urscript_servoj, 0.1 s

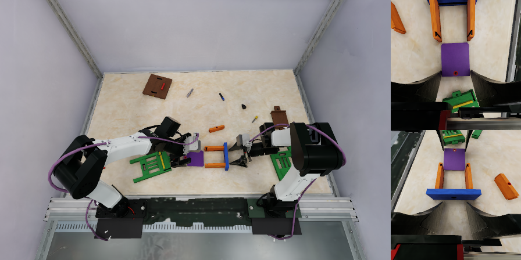R joints 0 99 34 -24 -69 -91, 219 -157 18, -1 94 -34, 100 1 0, 60. L joints -40 92 46 -15 30 44, 215 44 37, 0 -66 -75, -100 1 0, 77. Camera -108 -19 862, 48 3 -88, 0 -100 -3
servoj([0.0057, 1.7356, 0.5860, -0.4116, -1.2102, -1.5850]) # right
rq_move(80) # right
servoj([-0.6973, 1.6026, 0.7962, -0.2624, 0.5178, 0.7620]) # left
rq_move(30) # left

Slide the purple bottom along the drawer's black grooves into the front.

servoj([0.0050, 1.7347, 0.5864, -0.4211, -1.2142, -1.5810]) # right
rq_move(79) # right
servoj([-0.6973, 1.6045, 0.7994, -0.2670, 0.5178, 0.7620]) # left
rq_move(65) # left
